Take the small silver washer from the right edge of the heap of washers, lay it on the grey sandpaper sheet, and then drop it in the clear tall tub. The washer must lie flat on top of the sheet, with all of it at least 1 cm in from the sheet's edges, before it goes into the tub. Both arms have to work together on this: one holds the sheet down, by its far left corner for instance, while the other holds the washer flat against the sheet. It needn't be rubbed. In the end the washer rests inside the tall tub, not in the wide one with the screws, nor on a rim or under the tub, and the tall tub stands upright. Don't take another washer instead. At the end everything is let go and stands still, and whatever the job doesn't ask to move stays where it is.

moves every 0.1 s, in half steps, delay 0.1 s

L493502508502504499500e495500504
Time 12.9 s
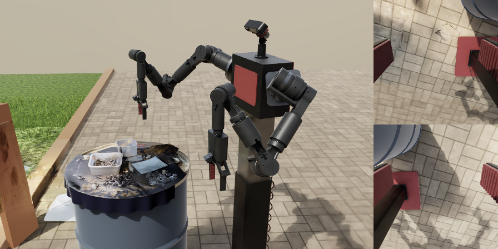C521 R439696786499600499467501594087e474664826 L532695580502600501464500593087e577667568

R493498498 L476510524503512498500e483500514
R493496498 L450520553509526498500e466502527
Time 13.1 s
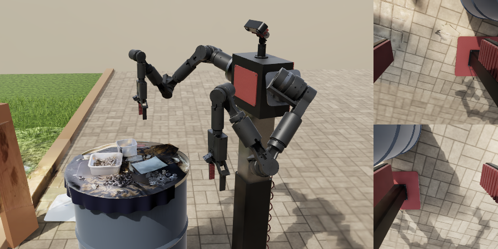C521 R439696786499600499467501594087e474664826 L531695581502600501467499594087e576666569

R496498498 L426528584512540498500e448500541
R496498498 L410532608512548498500e434494552
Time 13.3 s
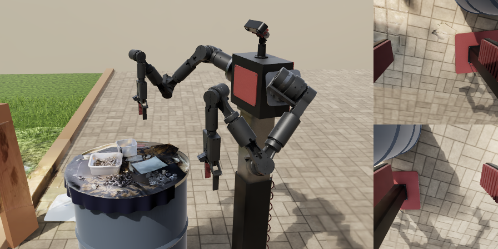C521 R439696786499600499467500594087e474664826 L525697588503600505478496598087e572666572

R496498498 L400532628512556498500e423488564
L396532642510562500500e416482575
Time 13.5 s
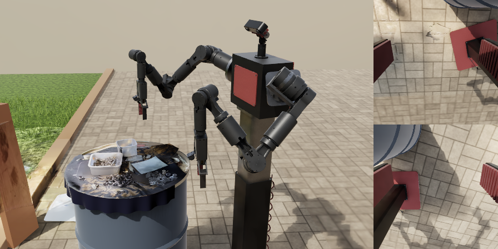C521 R439696786499600499467500594087e474664826 L515700600504600509498492600087e565666578

L396530649507566502500e417474582
L400528651504566505500e419466588
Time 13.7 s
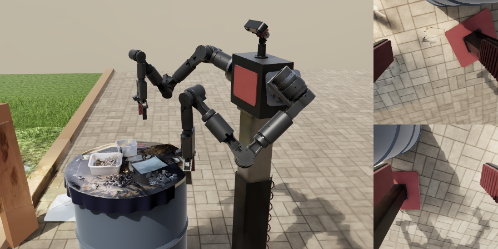C521 R439696786499600499467501594087e474664826 L504704615506599511522488597087e557664585

L408524645498564507500e423460590
L417520630493562508500e432456588
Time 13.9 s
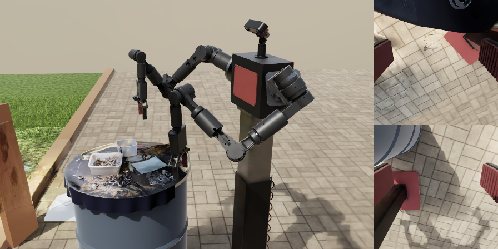C521 R439696786499600499467501594087e474664826 L494706630506599511545488588087e549660594

L425514614492558509500e442454585
L435510595492548509500e455456575
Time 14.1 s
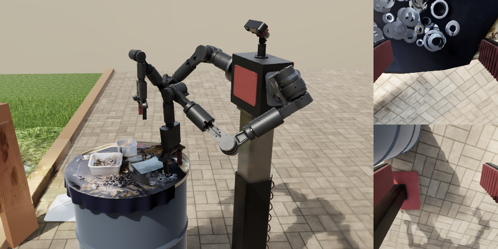C521 R439696786499600499467501594087e474664826 L486708643505600507565491576087e542656603

L447506575491540507500e466462563
L460504550492530506500e476470547
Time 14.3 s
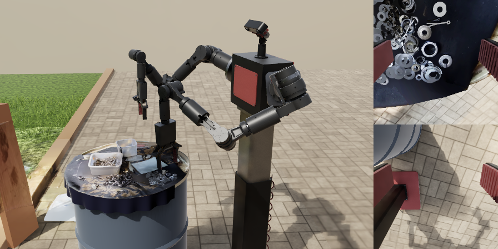C521 R439696786499600499467501594087e474664826 L479709653502600504577496564087e538652610

L477502526495516504500e487482528
L492502506496504501500e496492511
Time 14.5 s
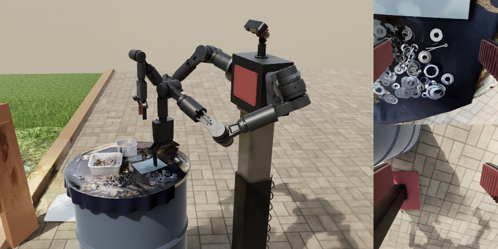C521 R439696786499600499467501594087e474664826 L476709659500600502583499556087e536649614

hold
L501502494
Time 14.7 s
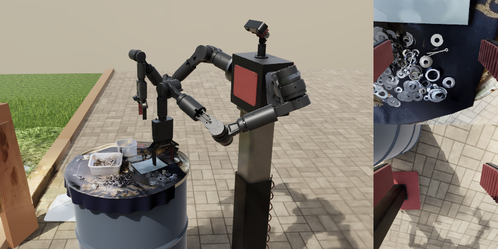C521 R439696786499600499467501594087e474664826 L475709659500600501583500555087e535648615

L501502494
L501502494
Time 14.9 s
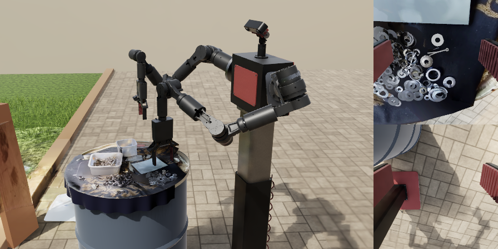C521 R439696786499600499467501594087e474664826 L475709659500600501583500555087e535648615

L501502494
hold
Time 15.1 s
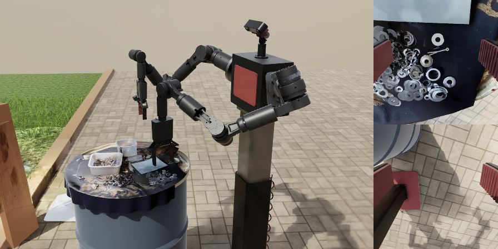C521 R439696786499600499467501594087e474664826 L475709659500600501583500556087e535648615

hold
R500500500500500500460 L500504503500500500460
R500500500500500500460 L500508503500502500460
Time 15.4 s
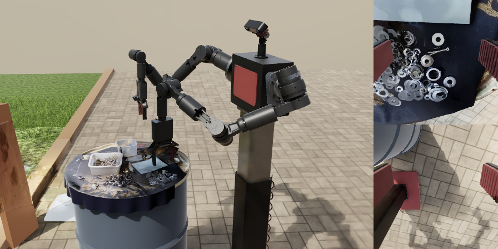C521 R439696786499600499467501594083e474664826 L475710659500600500583500556082e535648615

R500500500500500500460 L500510503500502500460
R500500500500500500460e493488523 L500508503500500500469
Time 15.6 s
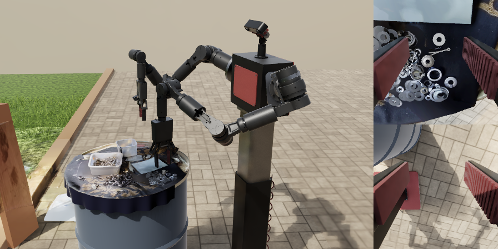C521 R439696786499600499467501594050e474664826 L475710659500600500583500555049e535648616

R500500500500500500460e491484530 L500506503500500500488
R501500504500498500473 L501506502
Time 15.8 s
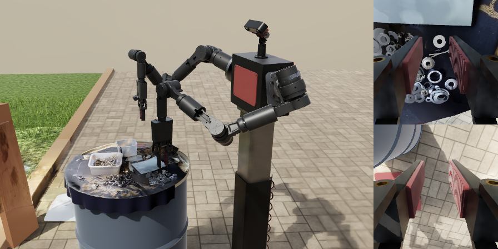C521 R439696785499600499467501594018e473663827 L474710659499600500583500555028e535648616

R501500502500500500492 L501506502e498494488
L501506502e497492487
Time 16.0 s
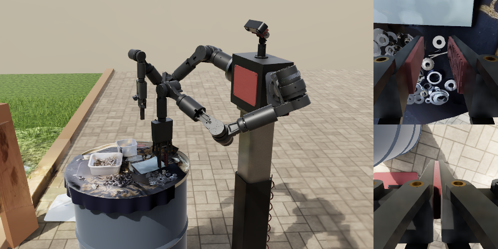C521 R438696786499600499467500594000e473662829 L475711660499600500584500555026e535648616

Re491480530 L500506500
Re489478534 L499504498
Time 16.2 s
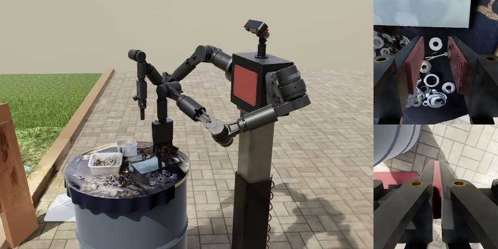C521 R439696785499600499467501594000e473662829 L475712660500600500584500555026e535648615

L500504500
L500506500
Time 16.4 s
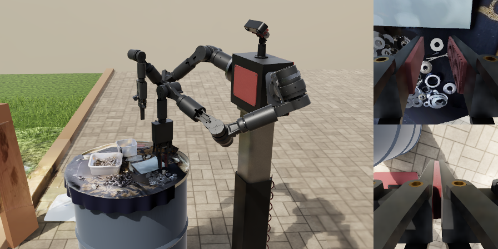C521 R438696786498600499466500594000e472660832 L475712660499600500584500555026e535648615

L501504502
Re491480527 L500504500
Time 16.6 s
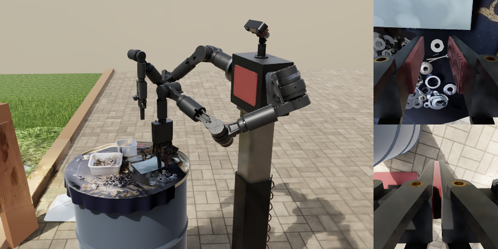C521 R439696786499600499466500594000e472660833 L475712660499600500584500555026e535648615

Re489476532 L500504500
L500506500
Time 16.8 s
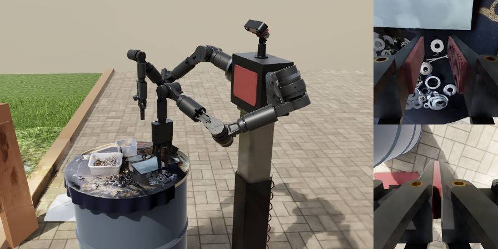C521 R439696785499600499467501594000e471659834 L474713660499600500584500555026e535648615

L500506500
L502506499e498494488
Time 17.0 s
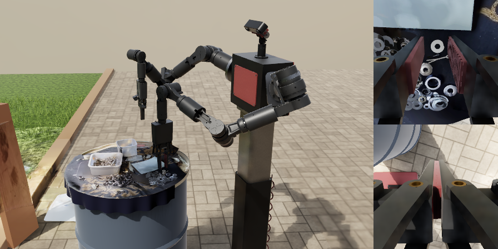C521 R438696786498600499466500594000e471658836 L474713660499600500584500555026e535648615

Re493482521 Le497494490
Re494484518
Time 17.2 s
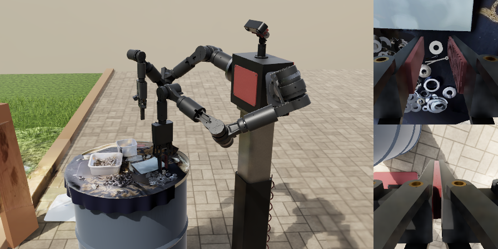C521 R439696785499600499467500594000e471657836 L475714660500600500584500555026e535648614

hold
hold
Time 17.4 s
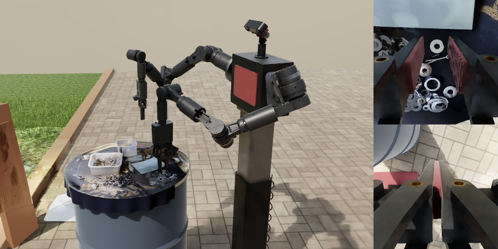C521 R439696786499600499467500594000e470656838 L475714660500600500584500555026e535648614

hold
L500502500
L501504502
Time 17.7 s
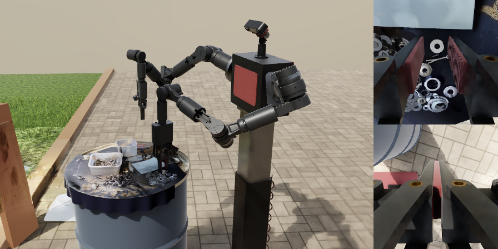C521 R439696786499600499467500594000e470656838 L475714660499600500584500555026e535648614

L501504502
L501506502
